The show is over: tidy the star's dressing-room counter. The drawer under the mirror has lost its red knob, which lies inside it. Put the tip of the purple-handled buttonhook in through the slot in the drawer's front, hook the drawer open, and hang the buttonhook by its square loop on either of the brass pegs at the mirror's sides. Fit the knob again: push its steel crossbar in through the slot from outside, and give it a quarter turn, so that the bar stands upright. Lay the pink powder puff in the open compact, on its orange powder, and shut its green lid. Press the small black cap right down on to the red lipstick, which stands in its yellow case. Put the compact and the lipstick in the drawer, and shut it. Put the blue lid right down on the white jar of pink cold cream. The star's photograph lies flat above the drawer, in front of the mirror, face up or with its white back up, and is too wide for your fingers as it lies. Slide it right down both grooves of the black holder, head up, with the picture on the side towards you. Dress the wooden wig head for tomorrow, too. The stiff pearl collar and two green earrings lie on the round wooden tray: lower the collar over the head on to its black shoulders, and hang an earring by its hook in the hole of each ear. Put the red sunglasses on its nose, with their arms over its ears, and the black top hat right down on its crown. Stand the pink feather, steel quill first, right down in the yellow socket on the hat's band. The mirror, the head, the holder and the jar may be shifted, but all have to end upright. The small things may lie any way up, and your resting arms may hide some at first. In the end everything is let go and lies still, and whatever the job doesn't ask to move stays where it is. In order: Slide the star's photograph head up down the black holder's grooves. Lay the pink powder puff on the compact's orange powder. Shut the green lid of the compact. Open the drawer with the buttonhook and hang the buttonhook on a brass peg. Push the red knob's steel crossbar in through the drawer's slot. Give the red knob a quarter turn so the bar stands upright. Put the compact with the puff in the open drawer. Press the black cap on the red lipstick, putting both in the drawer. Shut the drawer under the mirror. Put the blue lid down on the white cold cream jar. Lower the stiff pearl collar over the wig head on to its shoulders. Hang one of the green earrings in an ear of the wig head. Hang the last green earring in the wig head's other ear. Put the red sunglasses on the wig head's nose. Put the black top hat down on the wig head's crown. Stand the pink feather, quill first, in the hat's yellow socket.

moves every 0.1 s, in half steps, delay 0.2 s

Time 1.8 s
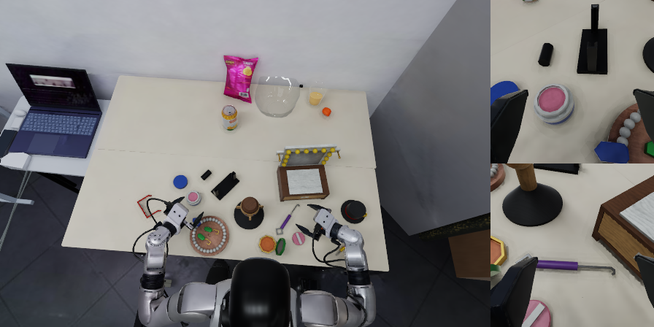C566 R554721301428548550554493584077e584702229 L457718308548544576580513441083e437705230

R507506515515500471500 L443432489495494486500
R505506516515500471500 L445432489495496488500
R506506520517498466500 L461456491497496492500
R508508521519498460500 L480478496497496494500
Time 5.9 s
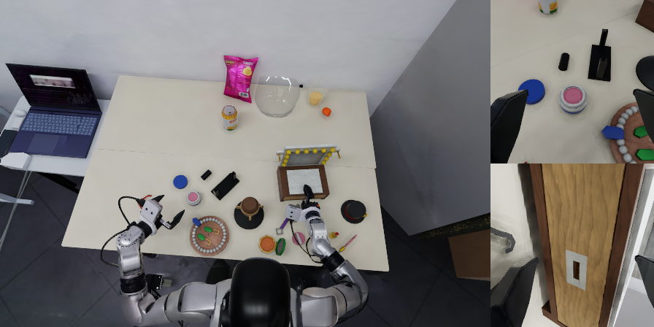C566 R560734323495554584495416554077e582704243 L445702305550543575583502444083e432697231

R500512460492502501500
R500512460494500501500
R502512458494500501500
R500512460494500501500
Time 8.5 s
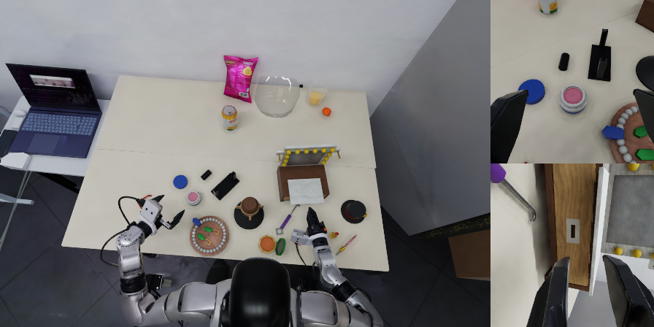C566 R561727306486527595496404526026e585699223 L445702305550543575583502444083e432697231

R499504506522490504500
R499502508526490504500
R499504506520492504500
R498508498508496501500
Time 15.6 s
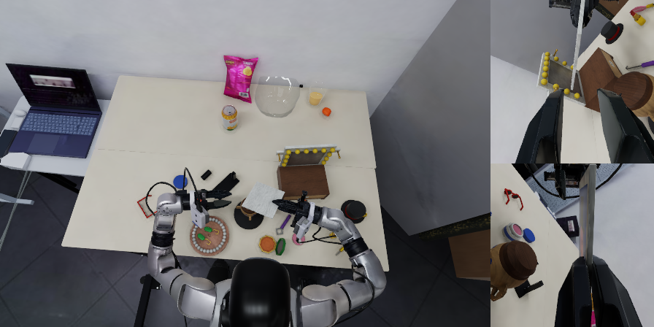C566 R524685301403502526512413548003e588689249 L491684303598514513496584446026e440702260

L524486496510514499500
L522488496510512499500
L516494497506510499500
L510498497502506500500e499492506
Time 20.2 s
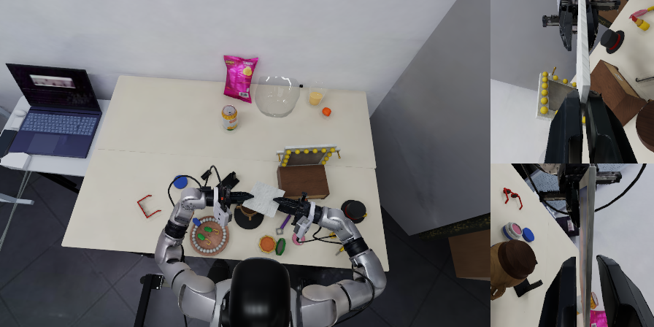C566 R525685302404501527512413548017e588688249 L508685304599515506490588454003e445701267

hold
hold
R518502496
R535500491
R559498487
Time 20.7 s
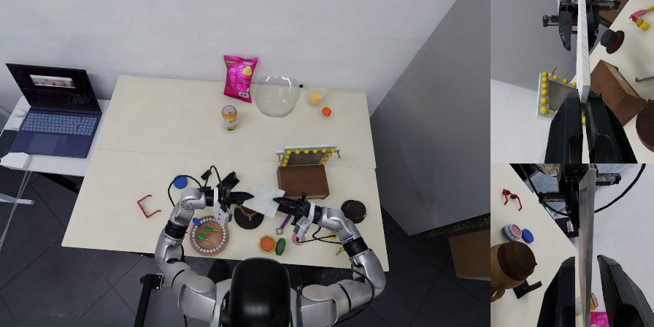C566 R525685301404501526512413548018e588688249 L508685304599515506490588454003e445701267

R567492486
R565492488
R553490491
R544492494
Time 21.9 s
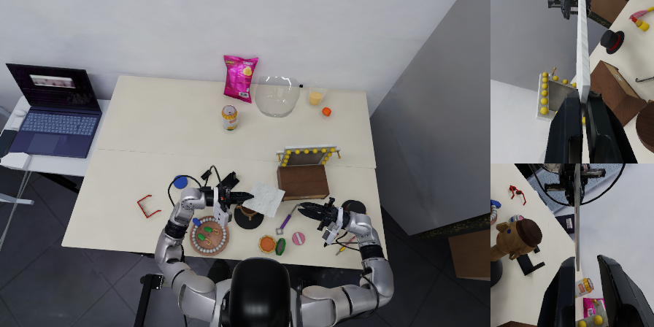C566 R544684297403500526512413547018e590686244 L508685304599515506490588454003e445701267

R508502499
R504502500
hold
hold
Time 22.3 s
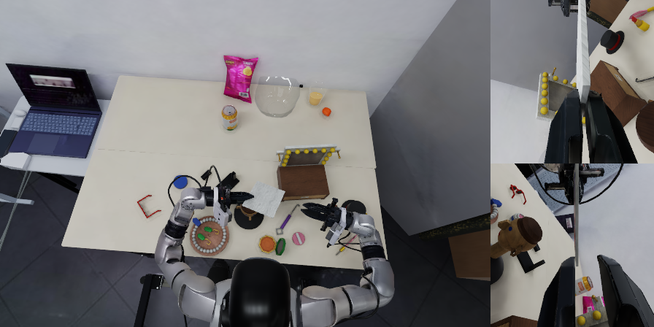C566 R546684297403500526512413547018e590685244 L508685304599515506490588454003e445701267

R502502502e500498498
R503502506496504500500e500500498
R505502510492506501500e500502496
R505498516488510505500e501506492
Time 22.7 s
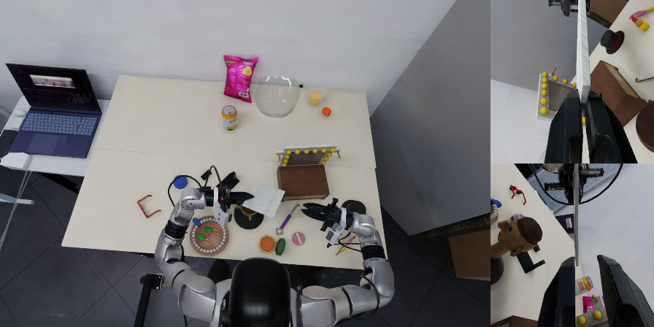C566 R546684297404500526513413548018e590685244 L508685304599515506490588454003e445701267

R506494520489512507500e499508492
R510494525485516509500e499512490
R515494529483518510500e499512488
R517496529479520512500e499514484
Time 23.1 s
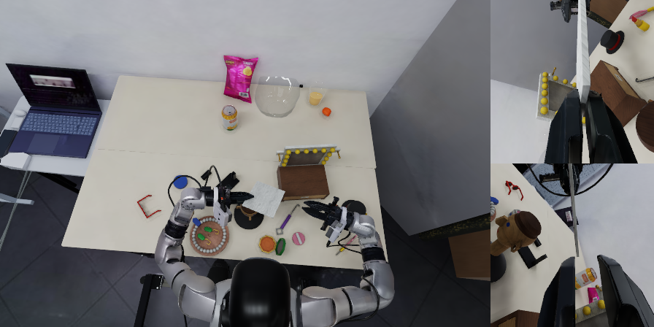C566 R548685300405500532518417553018e590686242 L508685304599515506490588454003e445701267

R521496528477522512500e498514482
R527498528473524512500e498516478
R533498529473526512500e498516478
R536500525471528515500e498516476
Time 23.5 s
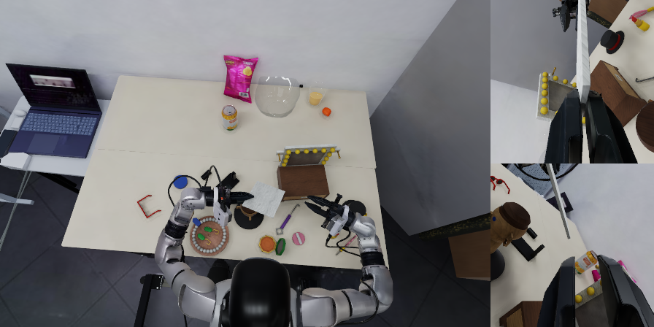C566 R551687304410500544530427562018e590689239 L508685304599515506490588454003e445701267

R540504521469528513500e498514472
R545506514467528513500e497512470
R549508510467530513500e497512468
R552512501467530513500e495510466
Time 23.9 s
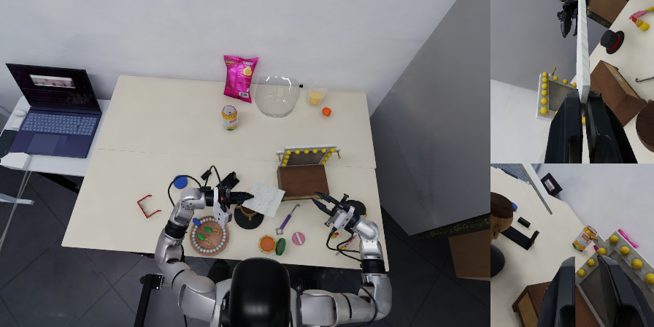C566 R558689308419504558546444568018e590692234 L508685304599515506490588454003e445701267

R554514495467530511500e495510464
R555514489467532511500e495508464
R557516483467532509500e493506464
R556516477469530509500e493504464
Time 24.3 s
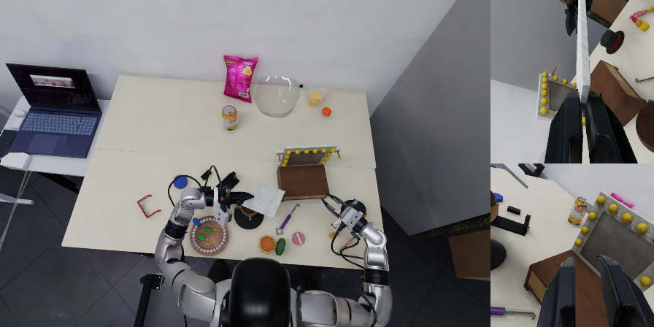C566 R568693308430512570563463569018e589693229 L508685304599515506490588454003e445701267

R556516473469530509500e493502466
R551518467470528507500e493500466
R547518464472528506500e493500466
R545516462474526504500e491500469
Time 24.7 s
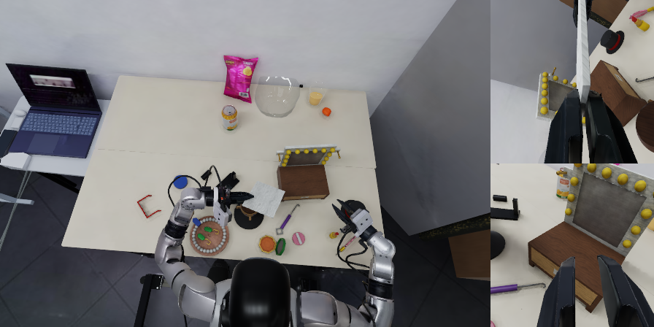C566 R577698304443524578577481562018e588694222 L508685304599515506490588454003e445701267

R541514462476524504500e492498473
R537514465478522502500e494496474
R531514465480520502500e494496476
R524510472484516501500e494498480
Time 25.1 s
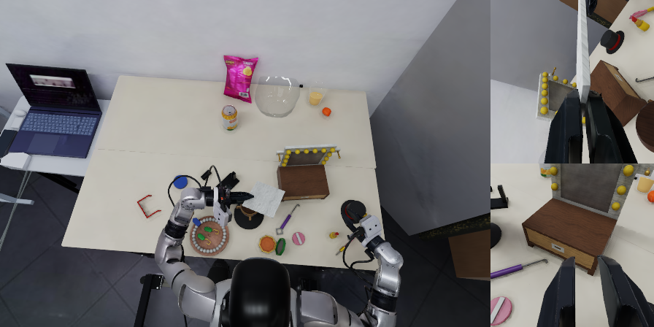C566 R585701297454534582586494551018e587694217 L508685304599515506490588454003e445701267

R518506476488512501500e495498486
R513504485492508499500e497498490
R507502489496504498500e497500494
R504500496
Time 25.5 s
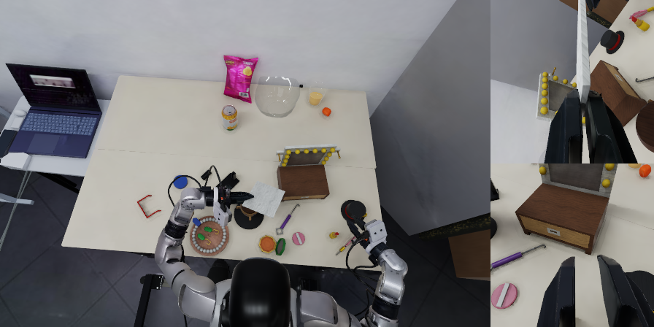C566 R588703293460541582590500544018e586694214 L508685304599515506490588454003e445701267

R502502496
R504502498
R504502498
R504502498
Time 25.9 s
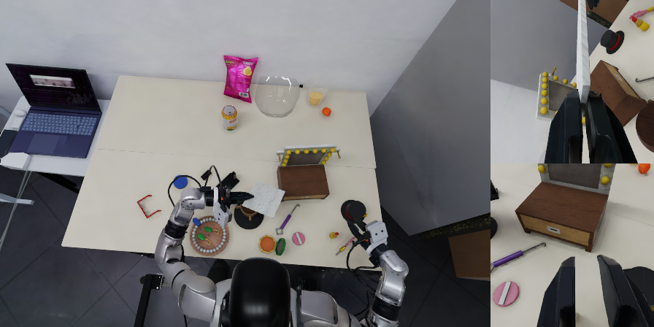C566 R589703292460541582590501543018e586694214 L508685304599515506490588454003e445701267

hold
hold
hold
hold
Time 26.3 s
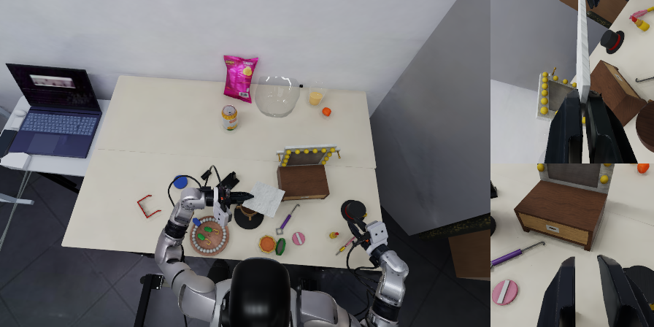C566 R589703292461542582590500543018e586694214 L508685304599515506490588454003e445701267

L489508509488490499497
L477518516478480496497
L470520523469472495497
L470516523469472493497
L470516523469470493497
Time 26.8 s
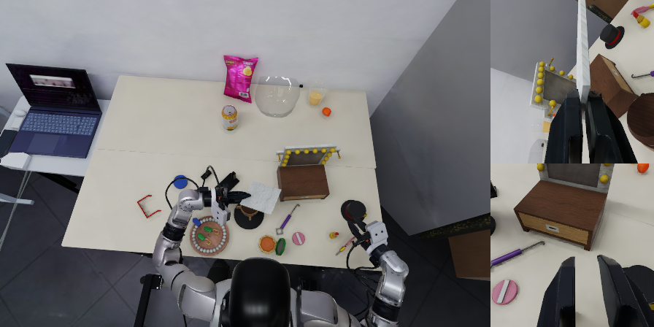C566 R589703292461542582590500543018e586694214 L505688305598515512494583445003e443701264

L470518523469470491497
L470518523469470493497
L470516525469470493497
L468518525469470493497
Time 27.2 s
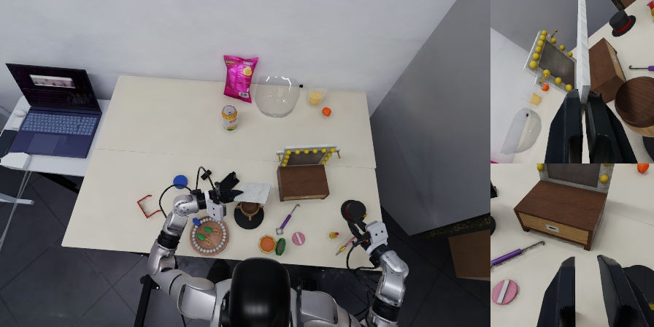C566 R589703292461542582590500543018e586694214 L500692309595515527508571430003e440702259

L468520525469470493497
L468520525469470493497
L468520525469470493497
L468522523469470493497
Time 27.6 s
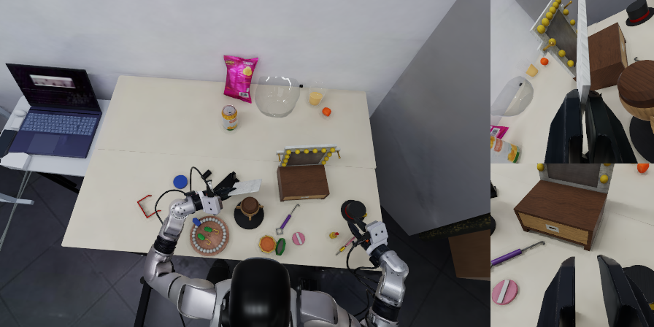C566 R589703292461542582590500543018e586694214 L494695314590518541525556421003e438702255

L468522523467470495497
L466524523467470495497
L466524523467470495497
L466524523469470493497
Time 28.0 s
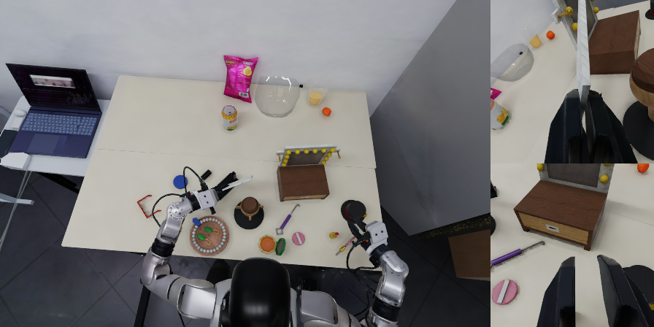C566 R589703292461542582590500543018e586694214 L489699318582524552541539418003e437702253

L466526521467468495497
L477514514480480496497
L481512512482482498497
L479510514484482497497
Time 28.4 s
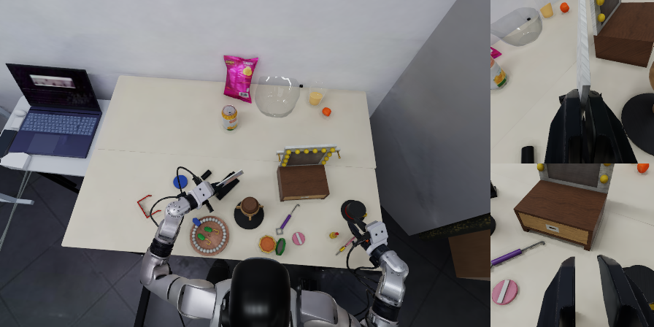C566 R589703292461542582590500543018e586694214 L484703322573532561557522421003e437701254

L477514516482480498497
L483510510488488497497
L487508509490490499497
L487506509490490499497
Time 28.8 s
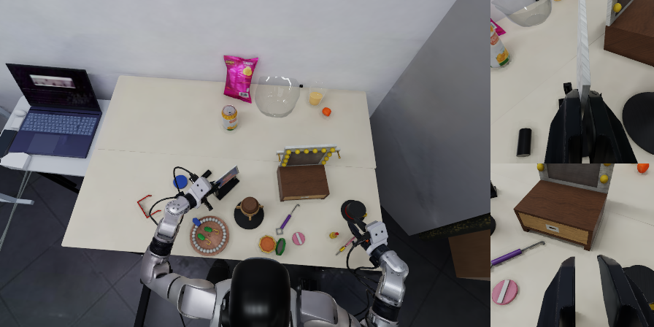C566 R589703292461542582590500543018e586694214 L481705324567537564565513425003e437701255

L487508509488488497497
L485510509488488497497
L485508509488488497497
L489506509492490499497
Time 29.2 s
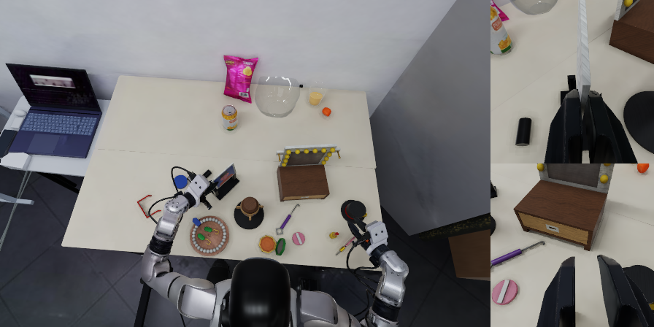C566 R589703292461542582590500543018e586694214 L479707325564541565569507428003e437700256

L494502505496494498497
hold
hold
hold
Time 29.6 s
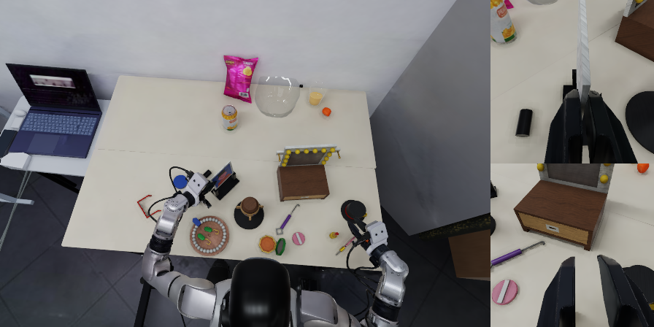C566 R589703292461542582590500543018e586694214 L477708326561543566572503431003e437700257

hold
L500504504
L500512504504500498497
L500516504
L498520502
L496516498
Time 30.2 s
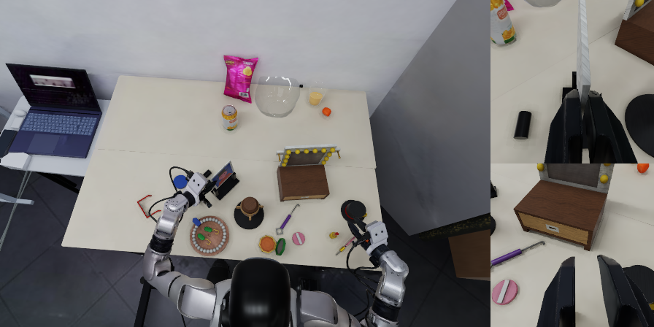C566 R589703292461542582590500543018e586694214 L478708327562541567573502431003e438701256

L495514494
L493510493
L493506493
L496506496500500504497
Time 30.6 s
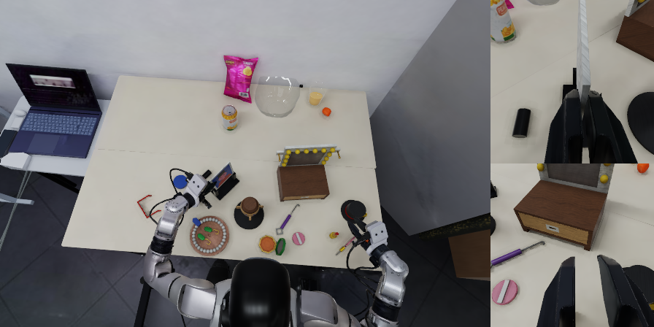C566 R589703292461542582590500543018e586694214 L477710326562541567573502432003e438702255

L498510498499500506497
L502514502495500508497
L507518505491500511497
L504516504493500509497
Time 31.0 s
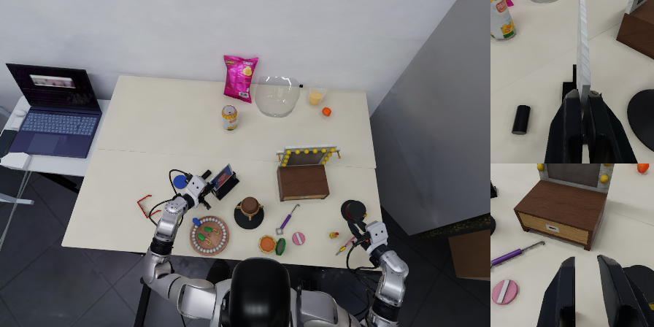C566 R589703292461542582590500543018e586694214 L477711326562542567573502432003e438702255

L502518504491500509497
L503520506491500511497
L502522504489500511497
L498522500491498509497
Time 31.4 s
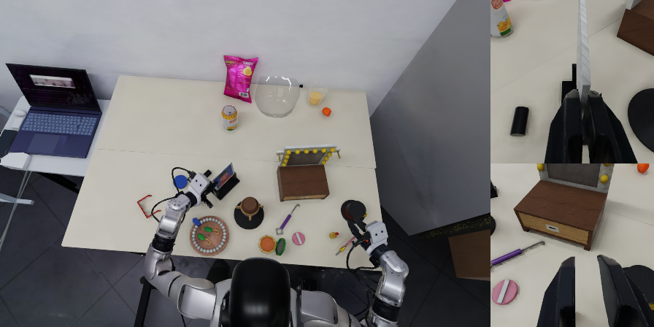C566 R589703292461542582590500543018e586694214 L479712327561545565572502431003e438701257

L494522497493498507497
L492522495493498507497
L492522495493498507497
L492522495493498507497
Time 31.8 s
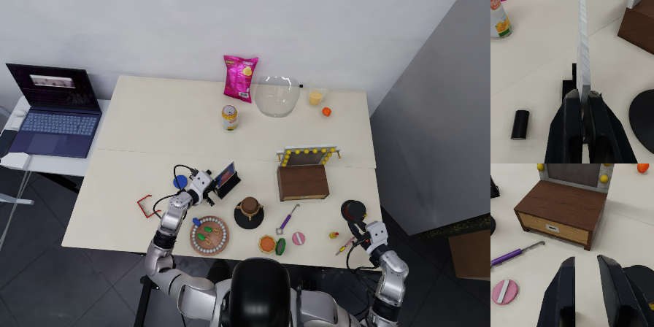C566 R589703292461542582590500543018e586694214 L480711328560547565572503431003e439700259

L492520495492498505497
L492520495492498505497
L494518497494498503497
L494516497494498503497
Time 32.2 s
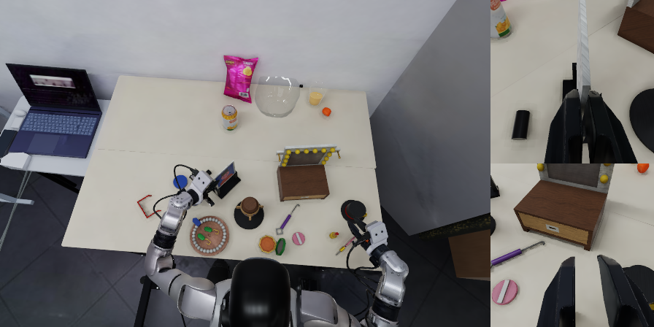C566 R589703292461542582590500543018e586694214 L480711328560547565572504430003e439700259

L494514497494498503497
L496514496
L496514496
L496512496
L496512496
